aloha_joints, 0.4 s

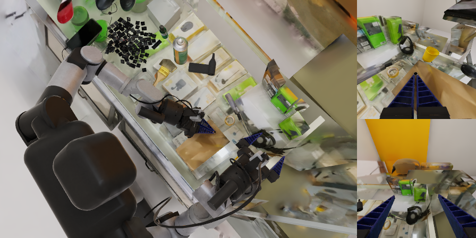R joints -25 -14 -10 -130 -16 71 -88, 538 -227 286, 96 13 -24, 13 -99 1, 103. L joints -47 46 -67 -103 -2 17 26, 439 -60 86, 55 -76 -35, -78 -61 10, 7. Camera 213 -160 1379, 11 16 -98, 83 -56 0
[-0.826, 0.805, -1.169, -1.801, -0.033, 0.289, 0.445, 0.07, -0.435, -0.243, -0.169, -2.277, -0.281, 1.245, -1.539, 1.00]

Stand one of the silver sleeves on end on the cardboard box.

[-0.715, 0.746, -1.072, -1.654, -0.165, 0.046, 0.516, 0.00, -0.435, -0.243, -0.169, -2.277, -0.281, 1.245, -1.539, 1.00]
